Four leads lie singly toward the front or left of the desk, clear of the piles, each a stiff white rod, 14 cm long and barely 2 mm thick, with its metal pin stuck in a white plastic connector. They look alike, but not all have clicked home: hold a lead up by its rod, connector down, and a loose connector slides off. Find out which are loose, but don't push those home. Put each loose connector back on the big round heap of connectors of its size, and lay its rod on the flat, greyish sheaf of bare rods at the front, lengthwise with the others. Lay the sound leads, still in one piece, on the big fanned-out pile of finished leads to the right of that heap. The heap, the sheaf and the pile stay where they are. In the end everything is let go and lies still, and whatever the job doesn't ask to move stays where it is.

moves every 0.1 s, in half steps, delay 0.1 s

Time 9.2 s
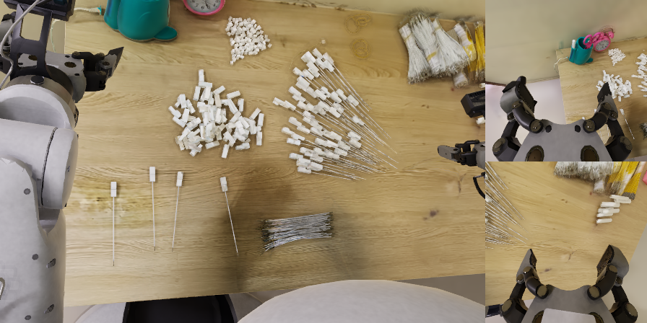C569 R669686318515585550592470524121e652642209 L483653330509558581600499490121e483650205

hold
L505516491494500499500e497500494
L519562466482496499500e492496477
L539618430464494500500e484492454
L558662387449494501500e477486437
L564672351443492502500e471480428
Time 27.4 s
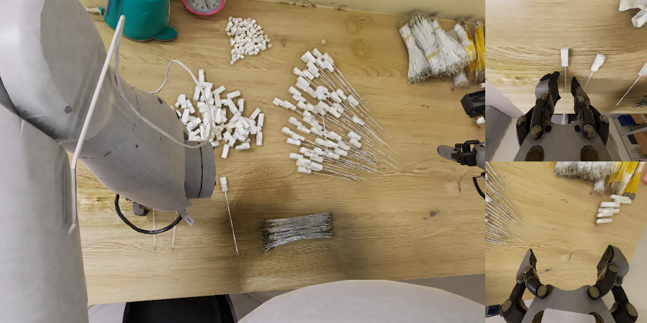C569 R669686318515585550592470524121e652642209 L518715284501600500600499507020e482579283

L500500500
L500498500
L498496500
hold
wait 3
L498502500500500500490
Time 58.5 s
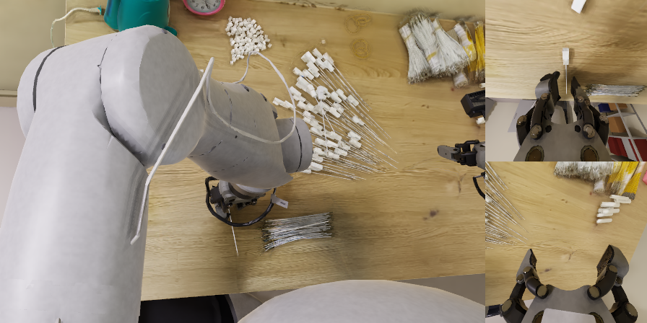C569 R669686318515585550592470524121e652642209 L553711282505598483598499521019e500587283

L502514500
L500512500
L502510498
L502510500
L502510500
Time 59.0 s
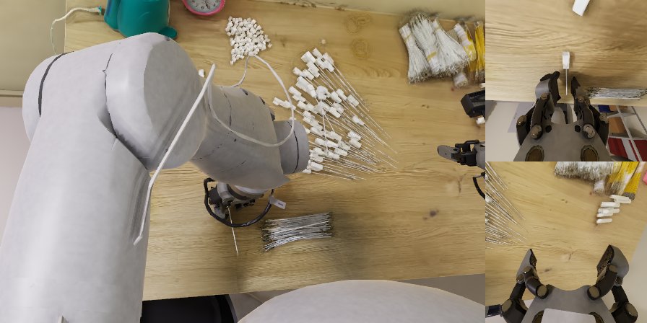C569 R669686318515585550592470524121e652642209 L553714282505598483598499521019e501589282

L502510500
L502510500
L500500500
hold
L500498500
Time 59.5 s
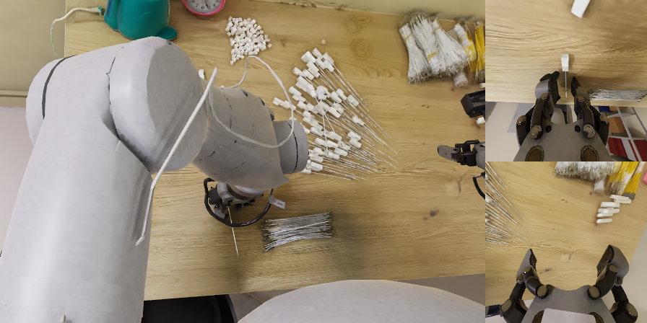C569 R669686318515585550592470524121e652642209 L553715282505598483598499521020e501590282

hold
hold
hold
L500504500500500500490
L500506500500500500490
L500506502500500500483
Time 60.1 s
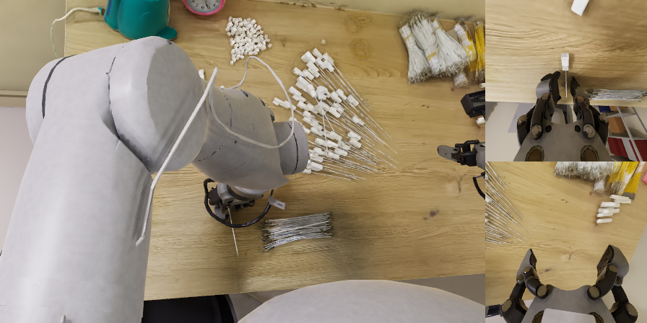C569 R669686318515585550592470524121e652642209 L553715282505598483598499521014e501590282

L500504500500500500488
hold
hold
hold
hold
L502476498515500504500
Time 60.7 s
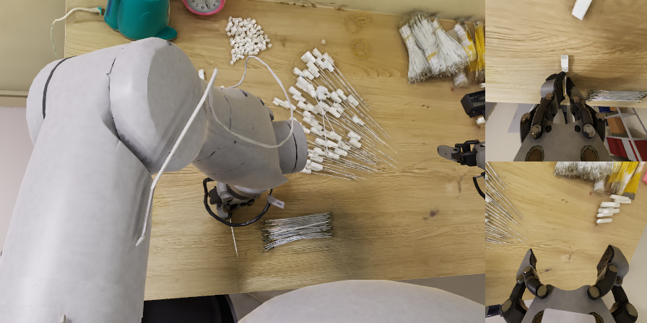C569 R669686318515585550592470524121e652642209 L553715283505598483598499521000e501589282

L502450498530500507500
L503412495532502507500
L504390497531502505500
L506426499519502503500e506434499
L506474497e512468498
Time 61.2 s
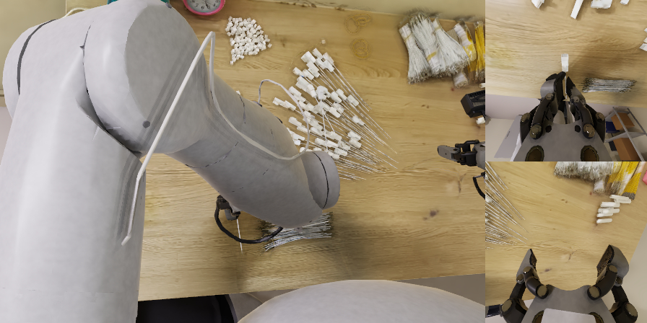C569 R669686318515585550592470524121e652642209 L553699283499600507598499522000e499579283

hold
hold
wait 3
L511500506499494496500e498502500
L539498526502478486500e494514501
L571492559506456475500e490528502
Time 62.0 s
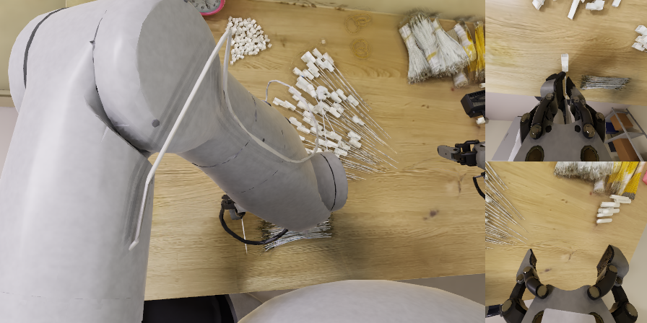C569 R669686318515585550592470524121e652642209 L555697284501600509597497525000e500576283

L586488587508436466500e488542502
L580484612508418464500e486552500
L550486625505404469500e485558496
L514494628500396474500e485560494
L476508612491396481500e485558492
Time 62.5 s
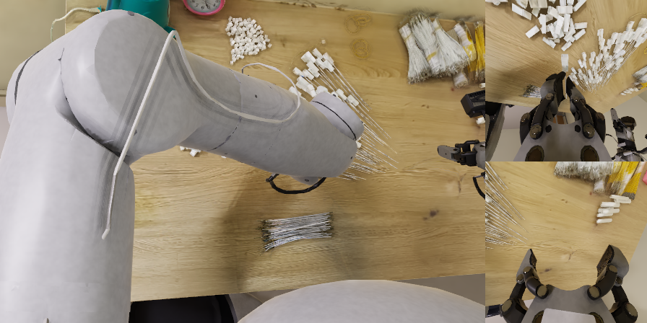C569 R669686318515585550592470524121e652642209 L572694309518596523554471579000e497587283

L450518588486402488500e484554491
L439526559483412493500e486548490
L444526530483432497500e490538491
L462518513488460500500e493524493
L487508504494486499500e497510496
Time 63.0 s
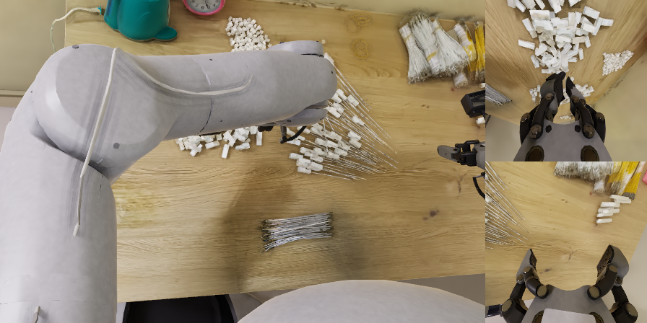C569 R669686318515585550592470524121e652642209 L561698326507597522482480596000e494598281

L496504503
hold
hold
hold
L498504500503498483500
L500504500509498468500
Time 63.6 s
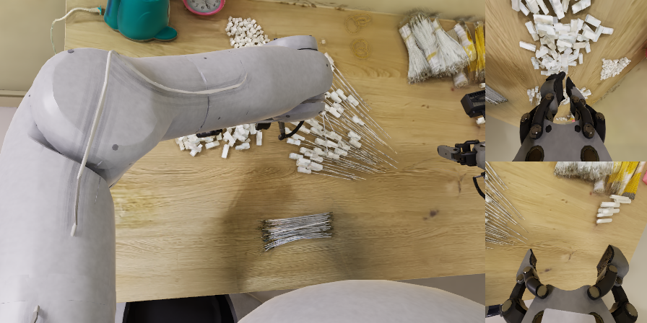C569 R669686318515585550592470524121e652642209 L561699326512597522477481596000e490600280

L491506497510500464500
L495504495508502462500e415528478
L491500495508500462500e420530471
L493498493507498460500
L491492493508498462500
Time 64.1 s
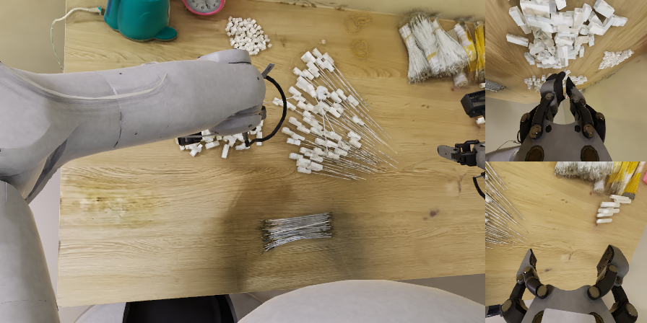C569 R669686318515585550592470524121e652642209 L561699327541586529472482594000e472604276

L489490494508498462500
L489482496510500462500
L487478494510500462500
L489452496505500479500
L493432495
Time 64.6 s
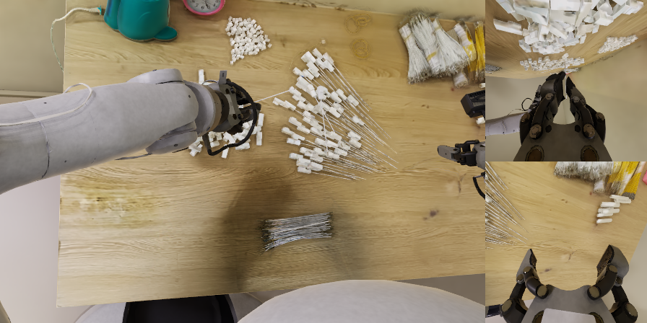C569 R669686318515585550592470524121e652642209 L559693326567565536466485593000e459608268

L507442503
L503478506
L498500500
hold
L507508493498500502500e507502503
L527524477493500509500e524508512
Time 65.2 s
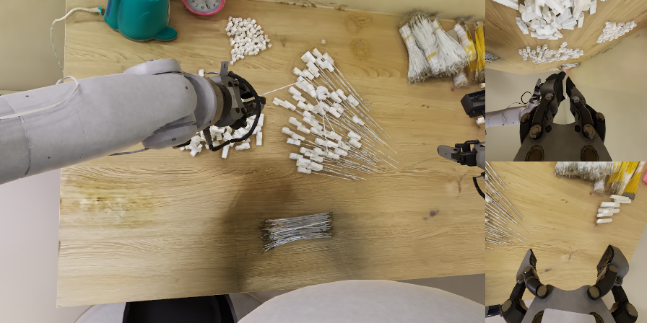C569 R669686318515585550592470524121e652642209 L559685326568564536465485593000e456606268

L552546450487502518500e550514522
L572562423482504525500e574520528
L582568397479506532500e590524529
L580566377478508536500e604524525
L576556361478510538500e611520520
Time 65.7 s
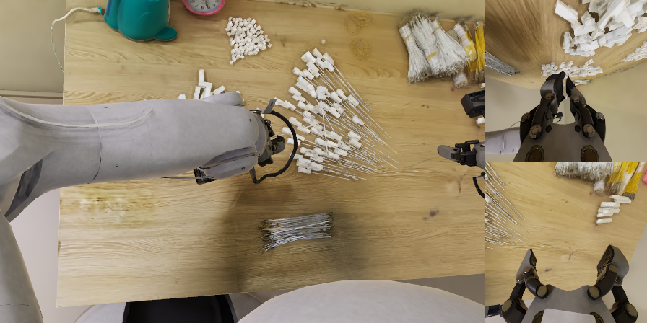C569 R669686318515585550592470524121e652642209 L574701305549584523470492595000e474609273

L559544356478510540500e612516511
L545528360482510538500e604512503
L532516377487508533500e591508497
L520508403490508526500e570504494
L510502441494506515500e542502495
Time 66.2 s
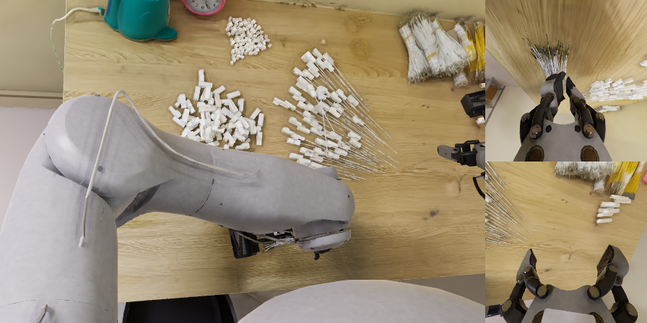C569 R669686318515585550592470524121e652642209 L583708275522597507478498597000e495612275

L503502479499502506500e516502497
L499502496
hold
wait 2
L498512500
L496524499
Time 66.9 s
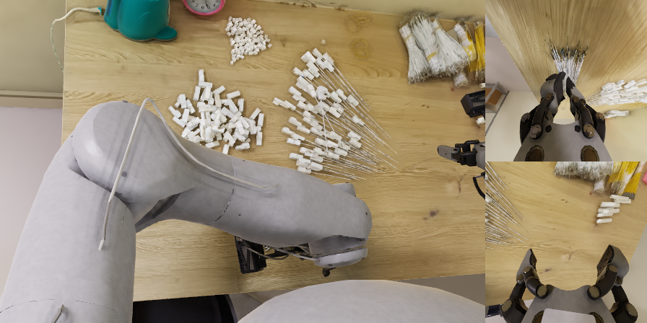C569 R669686318515585550592470524121e652642209 L584708270517598506479498598000e500613274

L496518499498500500520e492522487
L500506498498500500520e492518491
L502500500500498498515
hold
hold
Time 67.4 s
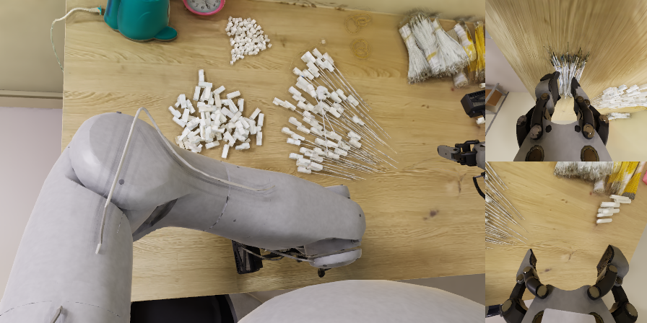C569 R669686318515585550592470524121e652642209 L583711270517598505479498598019e500616273

hold
hold
L500452500
L500404500
L503394504500502498540
L499412504502502498540e480478512
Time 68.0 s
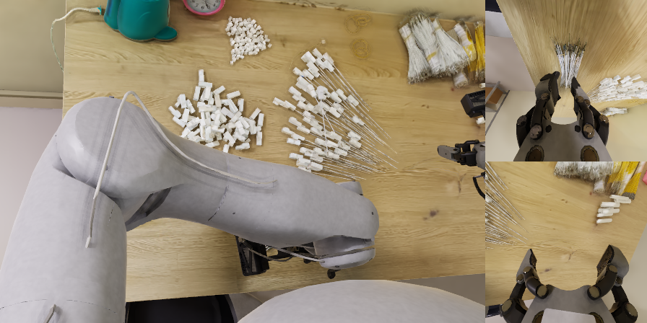C569 R669686318515585550592470524121e652642209 L583699269517598505479499598026e497612275

L495420505502500500540e481484509
L498420500500498498540
L500452502500500498537
L501484504502500500522
L496500501500500502507
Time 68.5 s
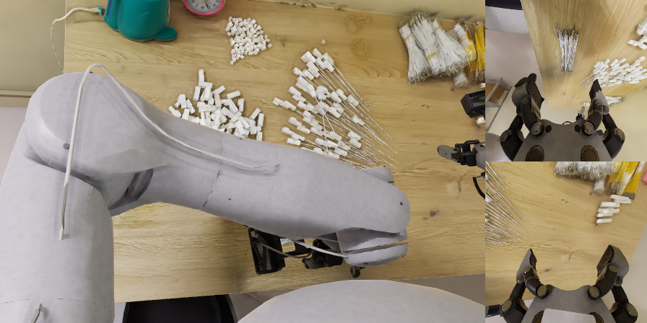C569 R669686318515585550592470524121e652642209 L582683269518598505479499598096e494606278

hold
hold
hold
hold
hold
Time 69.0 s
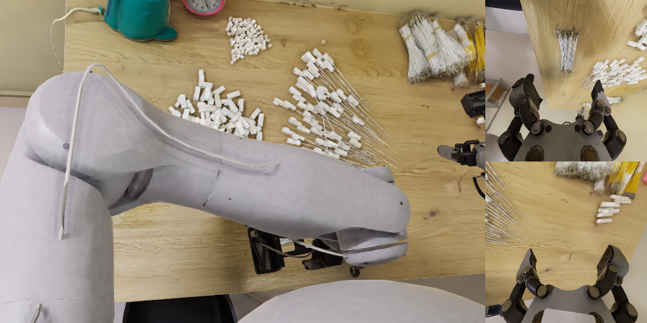C569 R669686318515585550592470524121e652642209 L582683269517598505479499598099e494606278

hold
hold
hold
hold
hold
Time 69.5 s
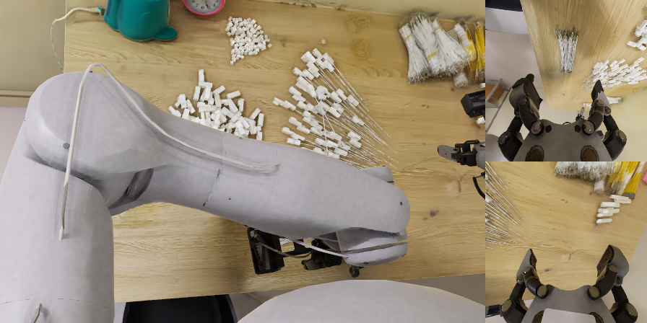C569 R669686318515585550592470524121e652642209 L582683269517598505479499598099e494606278

hold
hold
hold
hold
hold
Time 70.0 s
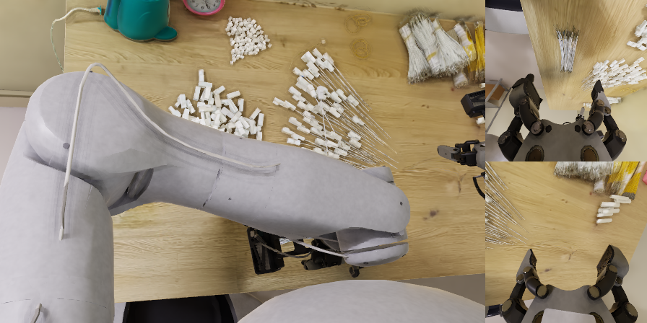C569 R669686318515585550592470524121e652642209 L582683269517598505479499598099e494606278

done
